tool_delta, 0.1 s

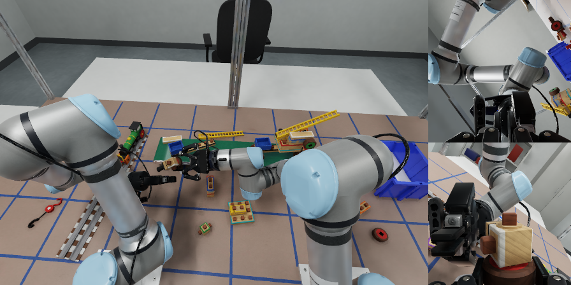R -138 678 509, -95 27 12, -6 -58 81, 52. L -145 692 444, 95 -28 -12, 30 77 57, 11. Camera 897, 1 74 67, 100 -1 0

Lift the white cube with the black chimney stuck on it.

R500500500500500500459 L500500500500500500489
